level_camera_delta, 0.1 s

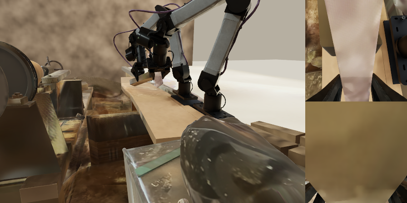R -48 155 1093, 14 91 -39, 93 1 36, 74. L 23 118 890, -4 81 59, 99 -5 14, 37. Camera 263, 0 25 97, 100 1 0

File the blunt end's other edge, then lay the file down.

R499501500500500501459 L495500501496497500496
